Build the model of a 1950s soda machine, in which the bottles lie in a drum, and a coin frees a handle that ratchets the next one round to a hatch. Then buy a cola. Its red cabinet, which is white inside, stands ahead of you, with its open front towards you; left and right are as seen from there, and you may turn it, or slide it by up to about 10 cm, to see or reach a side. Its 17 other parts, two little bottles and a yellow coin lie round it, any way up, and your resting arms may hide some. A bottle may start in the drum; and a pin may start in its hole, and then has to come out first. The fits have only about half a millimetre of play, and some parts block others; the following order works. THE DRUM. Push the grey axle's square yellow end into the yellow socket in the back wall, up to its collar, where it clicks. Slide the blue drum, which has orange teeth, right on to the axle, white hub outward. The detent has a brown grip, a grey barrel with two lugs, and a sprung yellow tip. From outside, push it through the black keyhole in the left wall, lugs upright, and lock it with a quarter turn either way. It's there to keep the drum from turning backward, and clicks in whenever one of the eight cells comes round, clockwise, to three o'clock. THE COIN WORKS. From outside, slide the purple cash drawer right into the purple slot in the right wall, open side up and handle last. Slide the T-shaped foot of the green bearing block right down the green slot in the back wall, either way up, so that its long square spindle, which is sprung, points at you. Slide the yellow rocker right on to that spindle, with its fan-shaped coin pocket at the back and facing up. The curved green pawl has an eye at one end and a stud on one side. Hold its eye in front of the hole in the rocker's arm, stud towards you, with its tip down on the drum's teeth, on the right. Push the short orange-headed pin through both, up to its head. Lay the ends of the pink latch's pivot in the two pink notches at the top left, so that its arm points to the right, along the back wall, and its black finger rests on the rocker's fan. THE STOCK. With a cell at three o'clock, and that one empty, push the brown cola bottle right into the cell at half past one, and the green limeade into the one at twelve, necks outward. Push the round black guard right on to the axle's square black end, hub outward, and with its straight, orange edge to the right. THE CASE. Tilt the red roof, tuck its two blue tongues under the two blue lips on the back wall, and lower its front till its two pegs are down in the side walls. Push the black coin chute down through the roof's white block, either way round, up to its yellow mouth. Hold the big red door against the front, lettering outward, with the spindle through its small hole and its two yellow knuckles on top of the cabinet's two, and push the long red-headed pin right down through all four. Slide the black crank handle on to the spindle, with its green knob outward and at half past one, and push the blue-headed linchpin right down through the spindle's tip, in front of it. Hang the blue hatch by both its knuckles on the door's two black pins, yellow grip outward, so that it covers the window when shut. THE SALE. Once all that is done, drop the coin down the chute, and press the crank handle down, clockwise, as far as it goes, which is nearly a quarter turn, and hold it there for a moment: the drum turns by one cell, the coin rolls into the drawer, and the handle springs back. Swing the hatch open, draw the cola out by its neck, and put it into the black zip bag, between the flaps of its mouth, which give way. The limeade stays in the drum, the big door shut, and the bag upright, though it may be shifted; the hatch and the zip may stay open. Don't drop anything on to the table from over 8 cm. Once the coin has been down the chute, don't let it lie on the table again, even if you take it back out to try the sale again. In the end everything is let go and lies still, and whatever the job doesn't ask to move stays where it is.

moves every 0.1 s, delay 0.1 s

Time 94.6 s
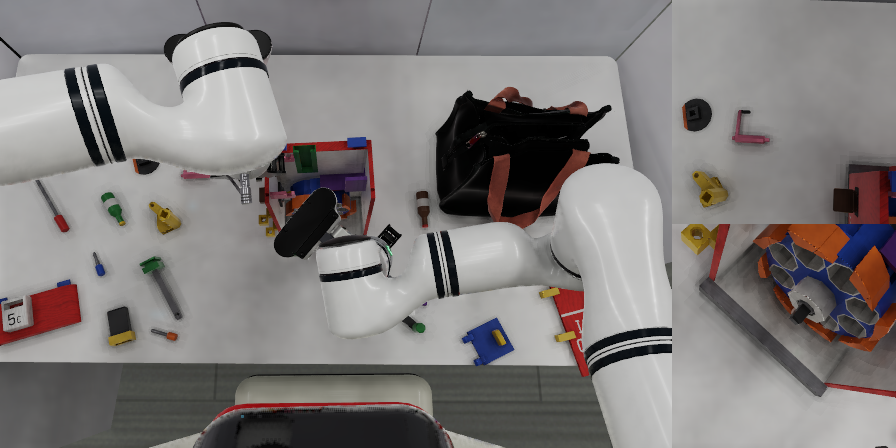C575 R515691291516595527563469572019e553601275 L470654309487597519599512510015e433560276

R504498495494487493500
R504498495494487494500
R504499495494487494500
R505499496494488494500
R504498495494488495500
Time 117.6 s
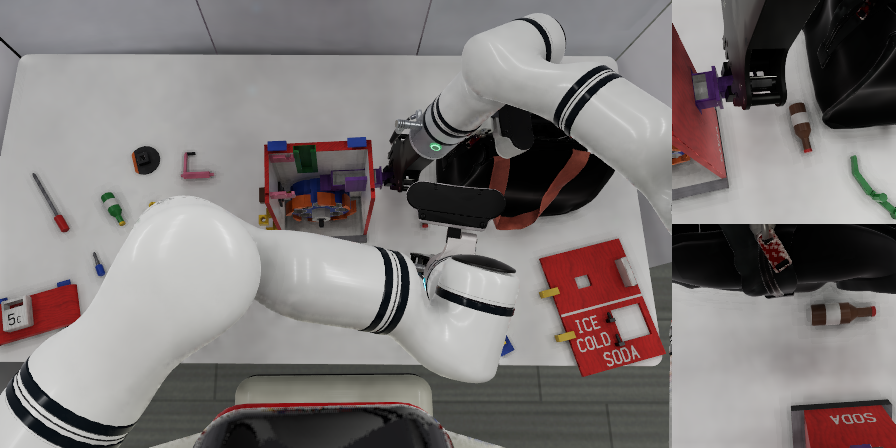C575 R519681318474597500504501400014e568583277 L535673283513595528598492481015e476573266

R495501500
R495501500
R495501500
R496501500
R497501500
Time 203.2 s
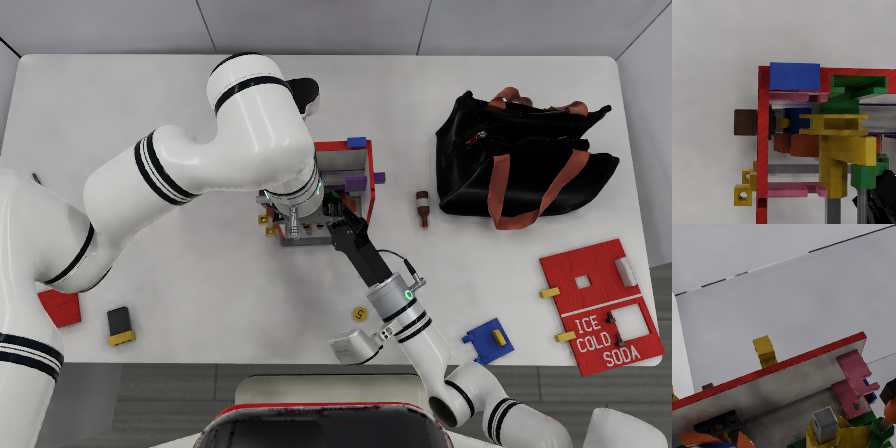C575 R494670307444488582529404506010e570640220 L490665296507600502600492505011e439601275

L500500506
L500500504
hold
hold
hold
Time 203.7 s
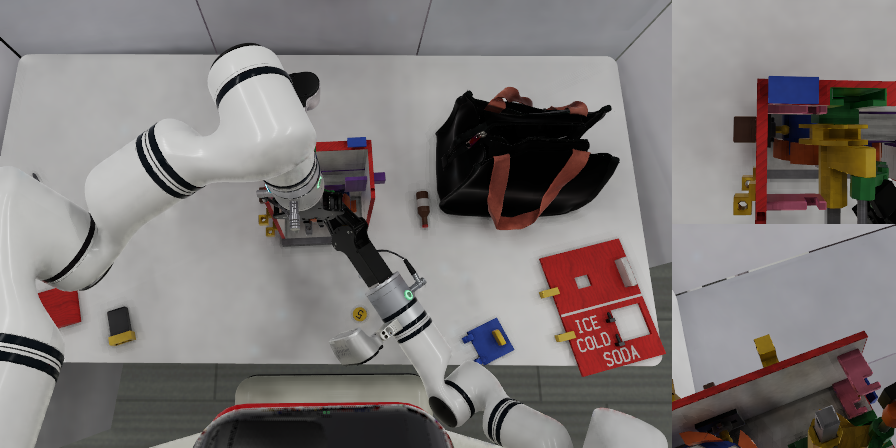C575 R494670307444488582529404506010e570640220 L490665297507600501600493505011e440600275

R500499500500499500514
R500499500500499500507
R499500499500500500505
hold
hold
hold
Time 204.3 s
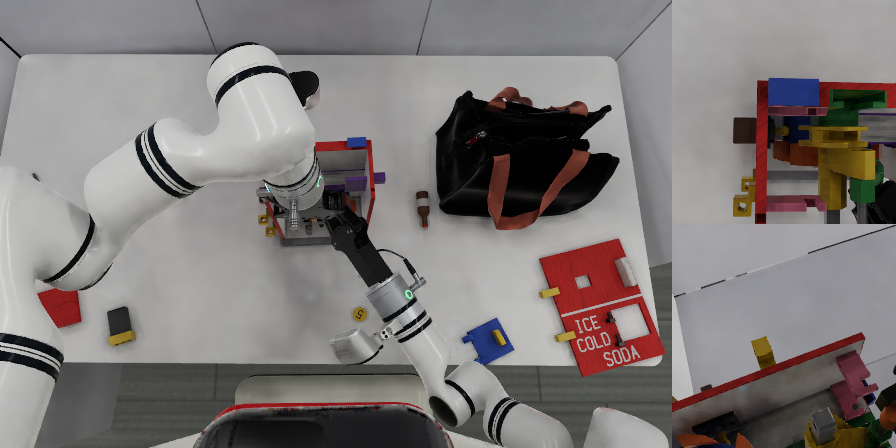C575 R494669307444488582529405506017e570640220 L490665297507600502600492505011e440600275

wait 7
R504501496
R507501491
R510504489
R510505491
R509507493
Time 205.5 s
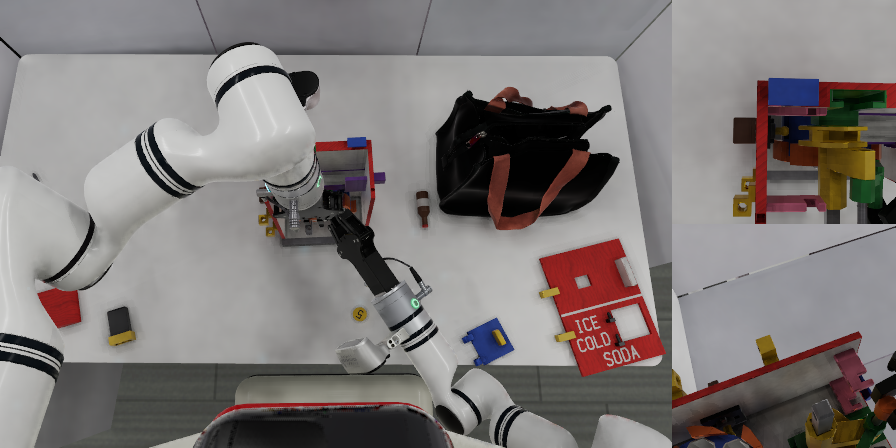C575 R496671303444488582529405506017e571640218 L490665297507600502600492505011e440600275

R507505494
R505504495
R505503496
R505503497
R504503496
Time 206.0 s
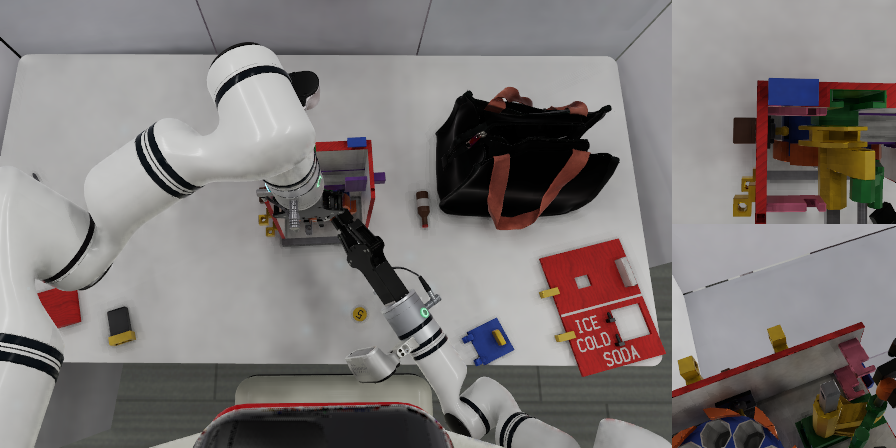C575 R500673301444488582529404506017e571640217 L490665297507600502600492505011e440600275

R504503496
R502501498
hold
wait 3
L500499499499501500490
L500499499497501500490
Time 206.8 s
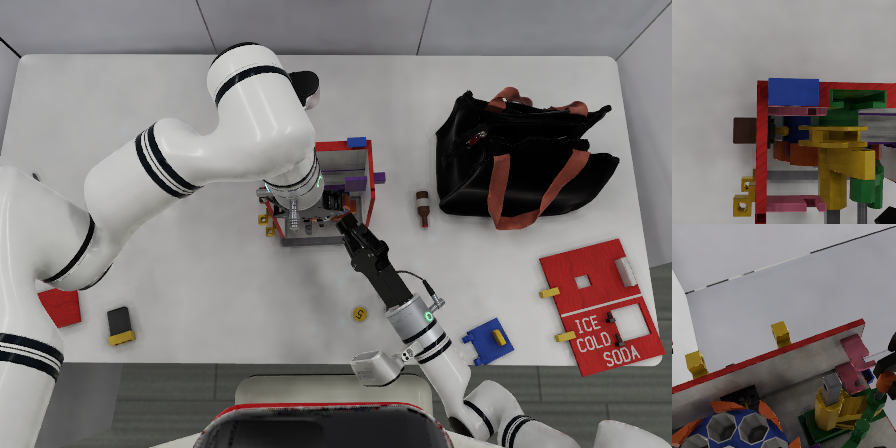C575 R501675300444488582529404506017e571640217 L490665297507600502600493504011e440600275

L501499501
L501499503
L501499503
L501499502
L501499503
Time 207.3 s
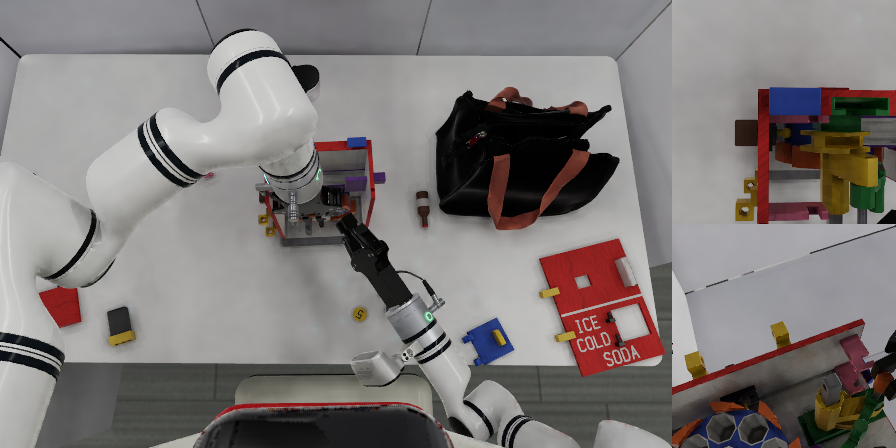C575 R501675300444488582529404506017e571640217 L490665298507600499600493504011e440599275

L501499503
L501499505
L501499508
L501499510
L500500500500500500490
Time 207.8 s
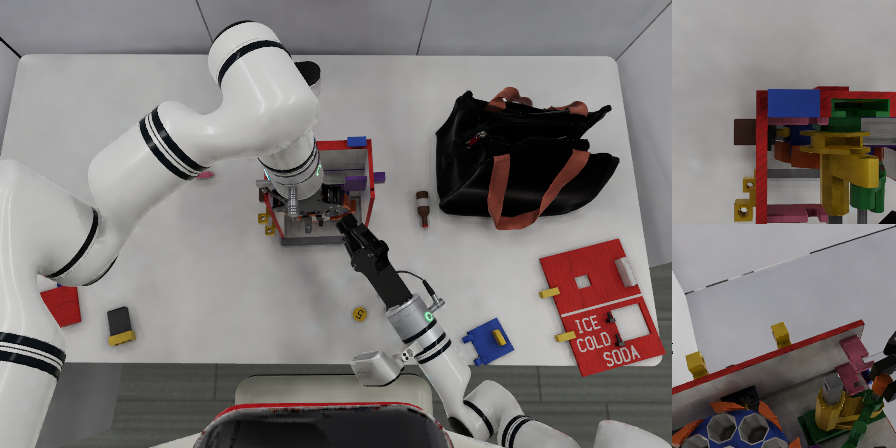C575 R501675300444488582529404506017e571640217 L490665299507600497600493503011e441598276

L500500500
hold
hold
hold
hold
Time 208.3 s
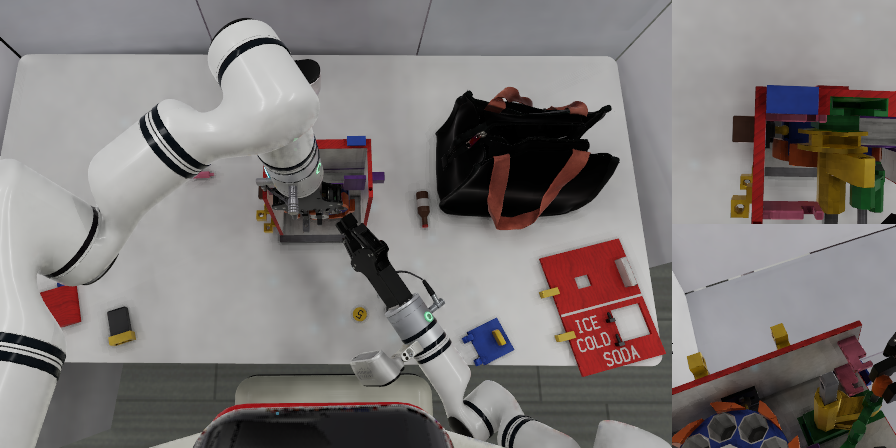C575 R501675300444488582529404506017e571640217 L490665299507600498600493503011e441598276

L499499500501502500490
L499498499501504500490
L498499501
L498500502
L499500503
L500499504
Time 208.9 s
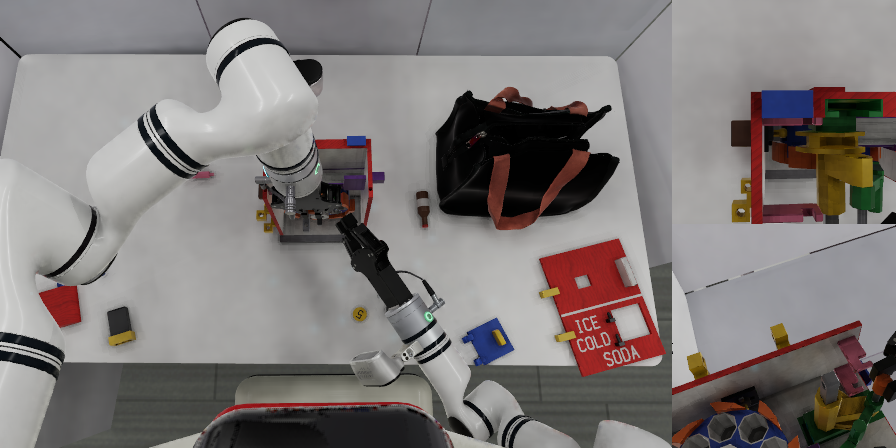C575 R501675300444488582529404506017e571640217 L490665300507600498600493499011e441598276

L500499506
L500500500
L500500500500500500490
hold
hold
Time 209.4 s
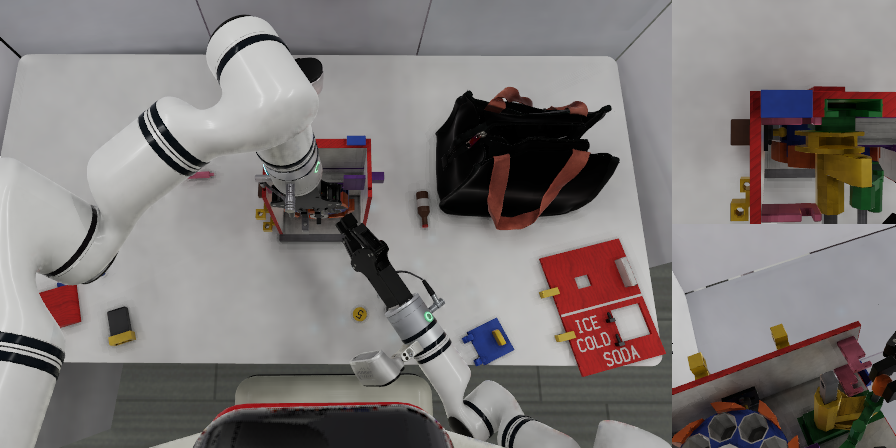C575 R501675300444488582529404506017e571640217 L490665300507600497600493499011e441597276

hold
L501499501
L502499502501500500490
L501499502
L501500502
L500500502
L499500502
L499500502
L499499502
L499499502
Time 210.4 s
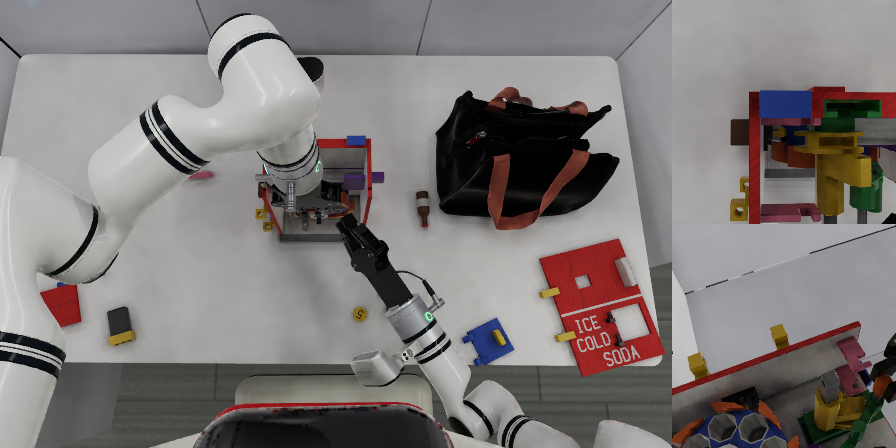C575 R501675300444488582529404506017e571640217 L490665300507600497600493499011e442597276

L500498502
L501499501
L502499501
L501500501
L501501501
L500502501
L499502501
L499501502
L498500502
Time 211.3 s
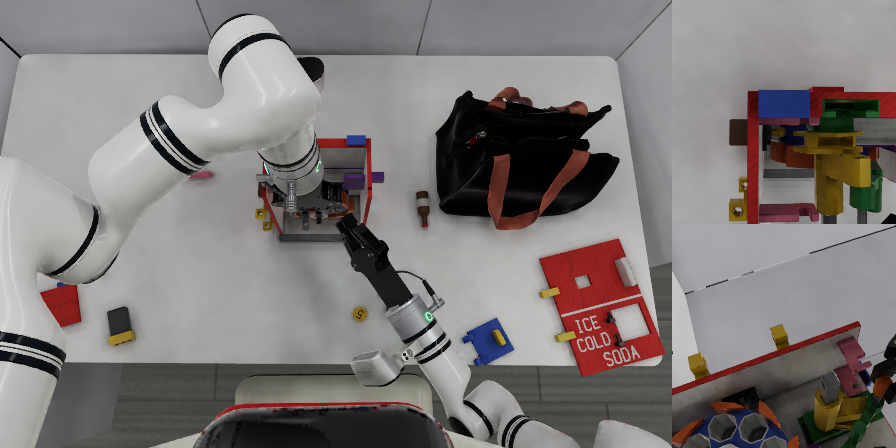C575 R501675300444488582529404506017e571640217 L490665300507600497600493499011e442597276

L499499502
L500499503
L500499503
L500499502
hold
hold
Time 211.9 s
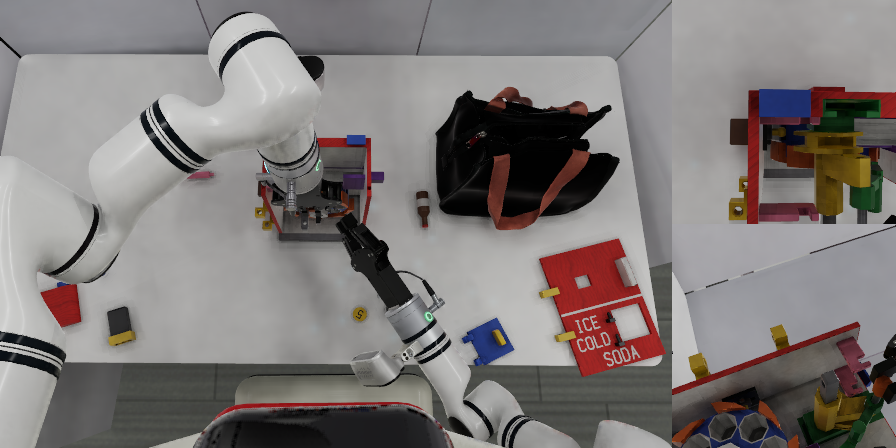C575 R501675300444488582529404506017e571640217 L490665300506600497600494499011e442597276

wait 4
L499499500501501498490
L498499499500502496490
L498499501500500497490
L499500502
L499500503
L500500504
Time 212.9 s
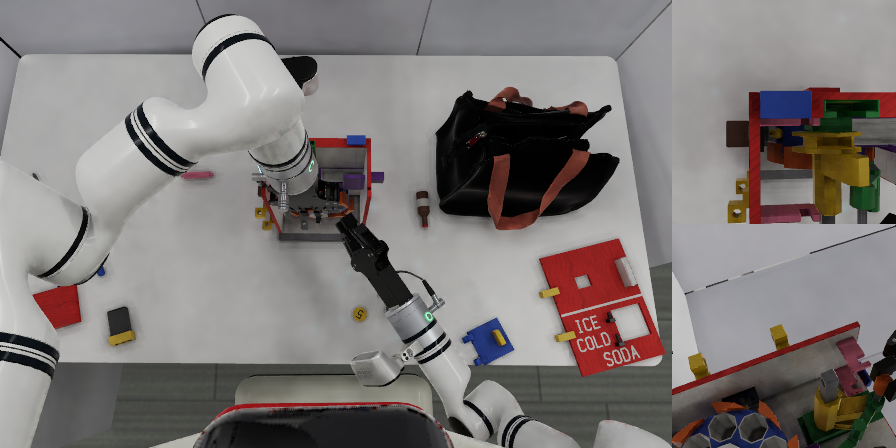C575 R501675300444488582529404506017e571640217 L490665300510600498599490497011e439598276

L500499506
L500499508
L500499509
L501499506
L501498505
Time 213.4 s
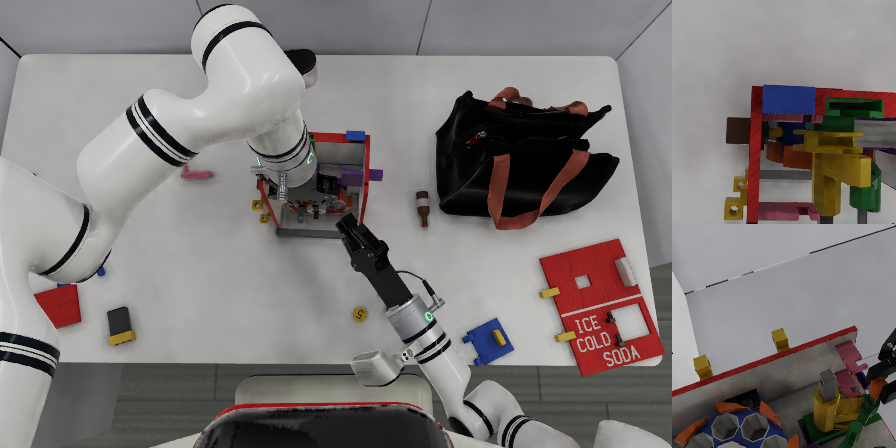C575 R501675300444488582529404506017e571640217 L489665303509600497600490498011e440597276

L501499506
L501499507
L501499506
L501498505
L501499504
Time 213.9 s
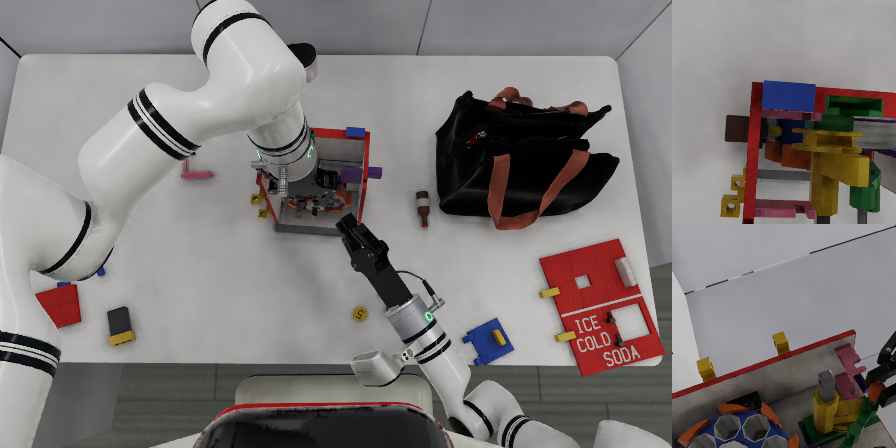C575 R501675300444488582529404506017e571640217 L489665304509600497600490498011e441596276

L501499503
L501499503
L501499502
L501499502
L501499502
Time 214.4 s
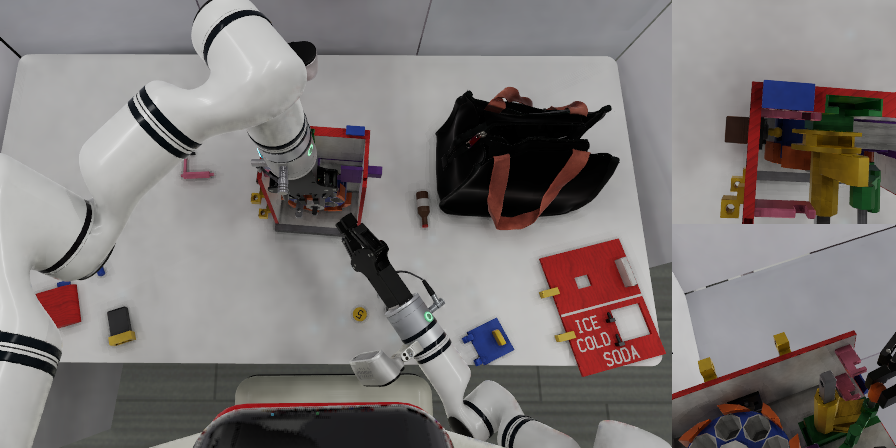C575 R501675300444488582529404506017e571640217 L489665305509600497600490498011e441596276

L501499502
L501499502
L501499502
L501499500
L500499498
L498500498500502499490
L496500500499503499490
L495500501499503499490
L495500501499503498490
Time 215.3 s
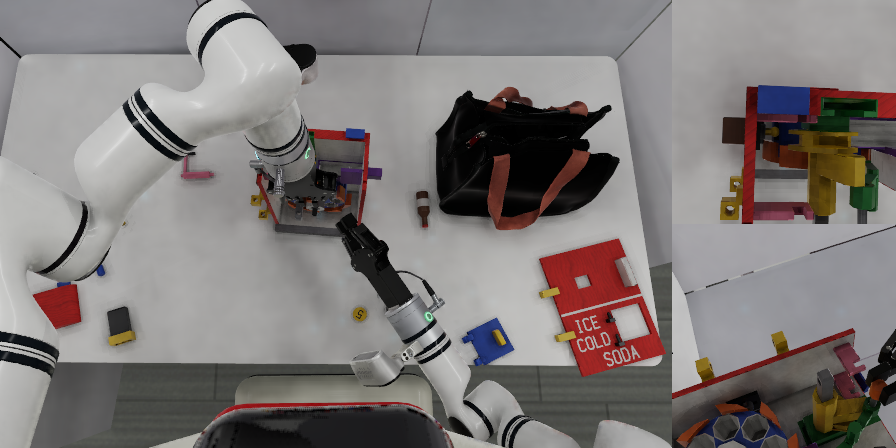C575 R501675300444488582529404506017e571640217 L489665304510599497599489494011e440596276

L496500501
L498500501
hold
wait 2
L500499500
L500499498
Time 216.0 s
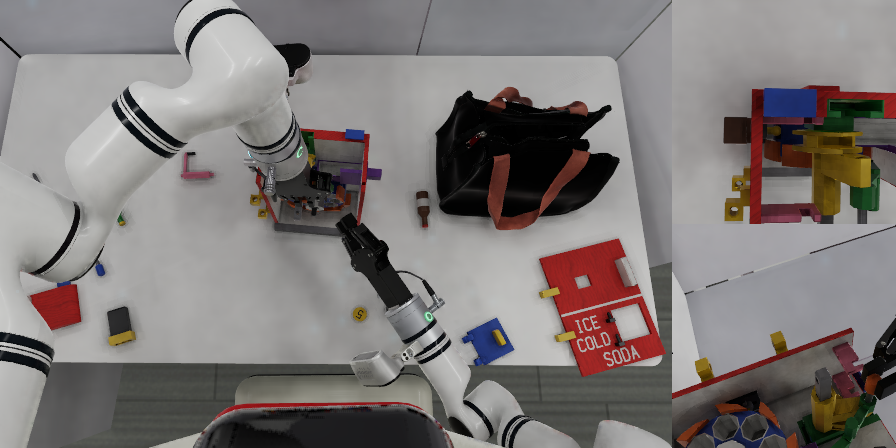C575 R501675300444488582529404506017e571640217 L488665304512599496599488492011e438597276

L500500498
L500500497
L498499497499501500490
L496499497498502499490
L497499498498501499490
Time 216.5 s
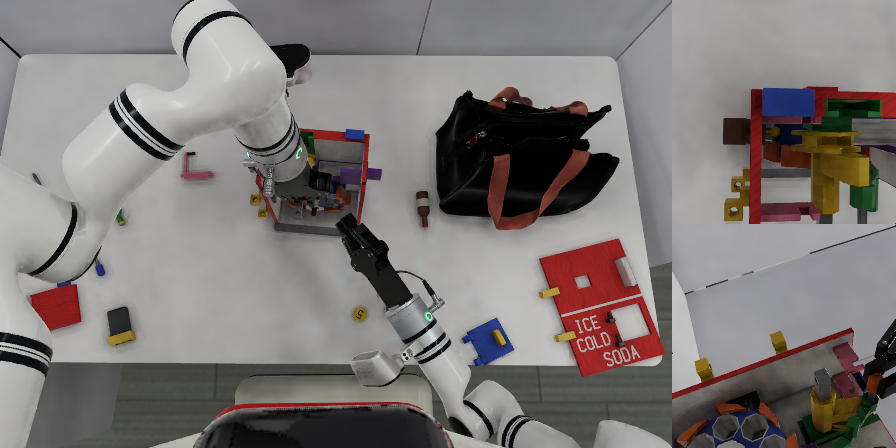C575 R501675300444488582529404506017e571640217 L487664304512599496599487491011e438597276

L499500497
L501500496
L501500496
L501500496
L502500496
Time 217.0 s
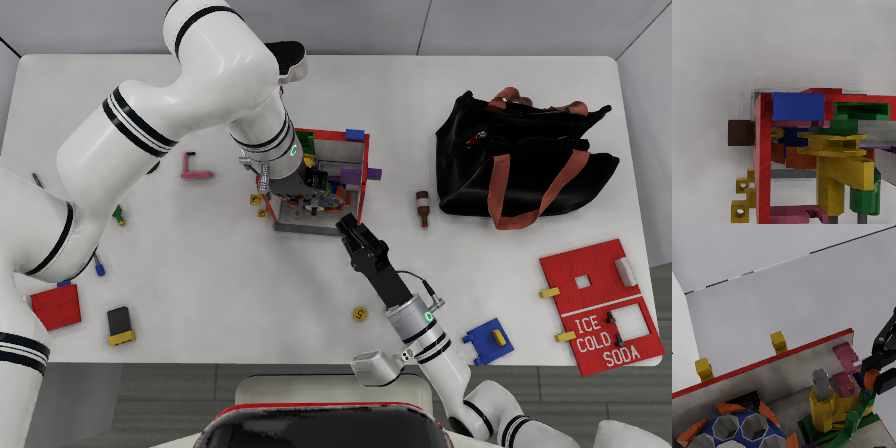C575 R501675300444488582529404506017e571640217 L487664304513599496599487491011e437597276

L501500497
L500500498
hold
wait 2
L500501499
L500502499502500500490
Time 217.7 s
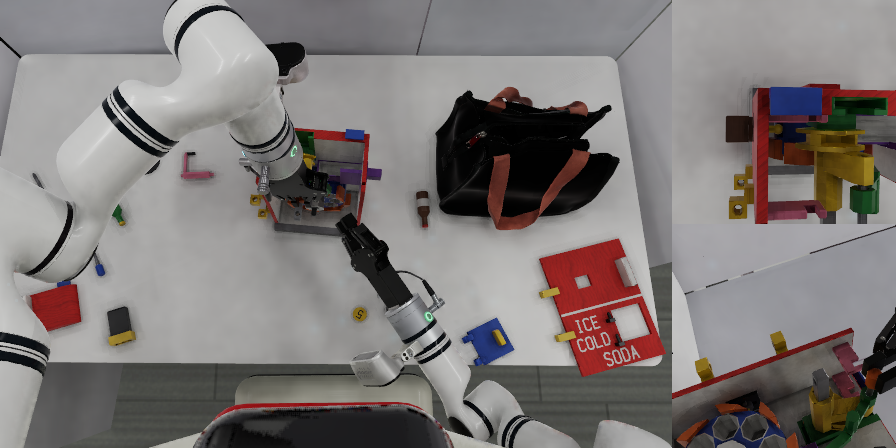C575 R501675300444488582529404506017e571640217 L487664303513599495599487491011e437597276

L500502500
L499502502
L499501504
L499501504
L499500505
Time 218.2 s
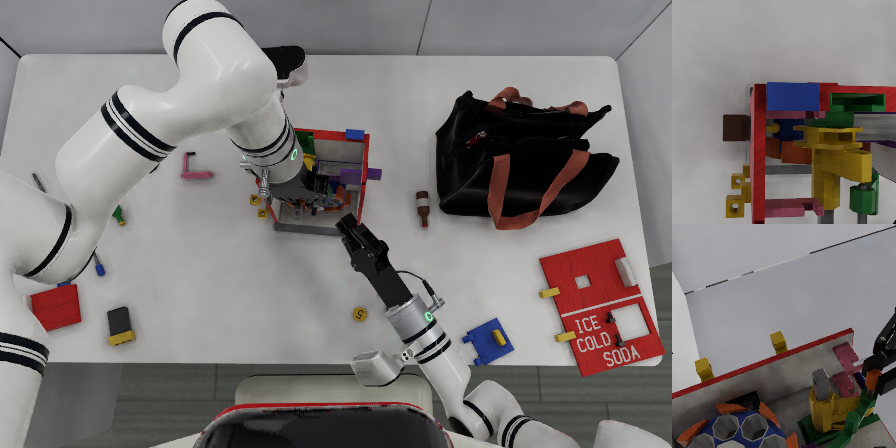C575 R501675300444488582529404506017e571640217 L487664303514599496599486491011e436597276

L499500505
L500500505
L500500505
L500500506
L499501506
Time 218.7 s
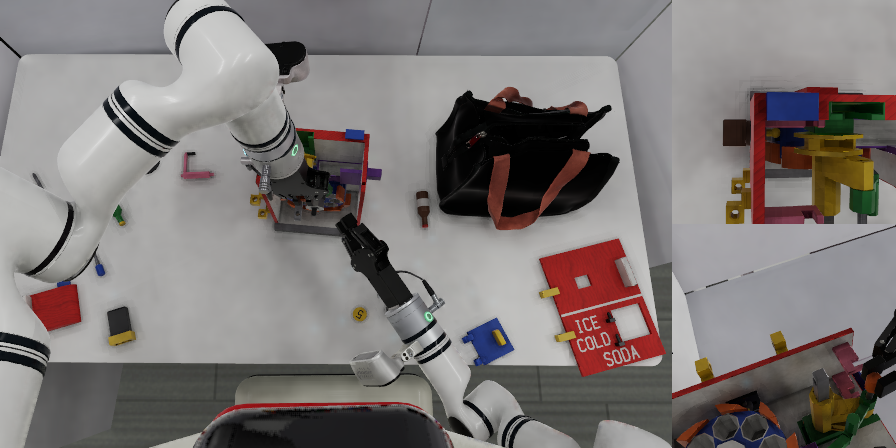C575 R501675300444488582529404506017e571640217 L487664304513599496599486491011e437597276

L499501507
L500500500500500500490
L500500500
hold
hold
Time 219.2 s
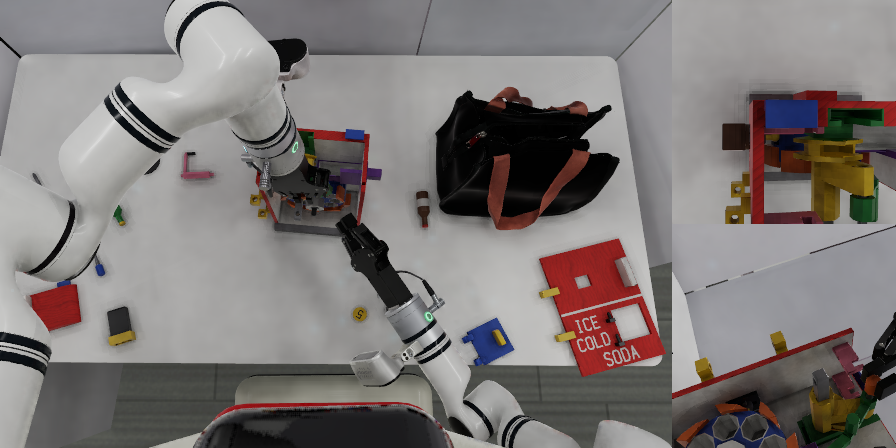C575 R501675300444488582529404506017e571640217 L487664305514599495599486490011e437596276

hold
hold
L499500502
L499499502
L499499504
L500500505
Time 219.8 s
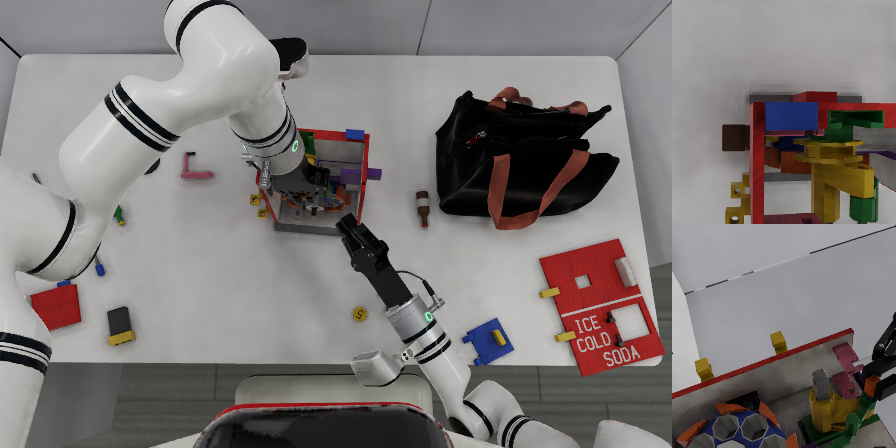C575 R501675300444488582529404506017e571640217 L487664305514599495599486490011e438596276

L500500505
L500500505
L500500505
L500500505
L500500504
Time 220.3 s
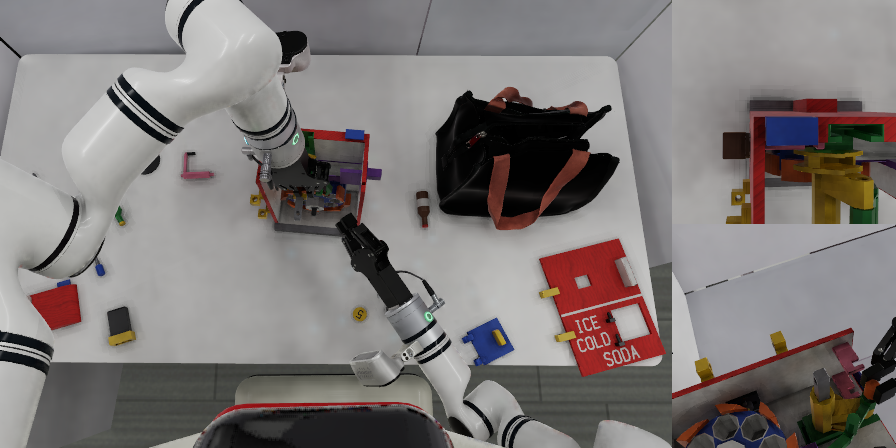C575 R501675300444488582529404506017e571640217 L487664307513599495599486490011e439595276

L500500500
hold
hold
hold
hold
